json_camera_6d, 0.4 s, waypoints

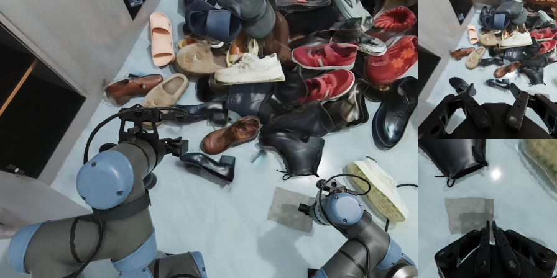R 362 263 948, 11 31 94, 94 28 -21, 9. L -117 1 688, 11 -20 97, 99 6 -10, 88. Camera 1072, -6 -29 -95
{"right": {"position": [0.362, 0.263, 0.948], "rotation": [0.330, -0.908, 0.258, 0.937, 0.282, -0.206], "gripper": 0.009}, "left": {"position": [-0.117, 0.001, 0.688], "rotation": [0.036, -0.978, -0.208, 0.993, 0.058, -0.100], "gripper": 0.088}}

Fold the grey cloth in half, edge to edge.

{"right": {"position": [0.342, 0.251, 0.933], "rotation": [0.331, -0.907, 0.259, 0.922, 0.253, -0.292], "gripper": 0.000}, "left": {"position": [-0.117, 0.000, 0.688], "rotation": [0.036, -0.978, -0.208, 0.993, 0.058, -0.100], "gripper": 0.088}}
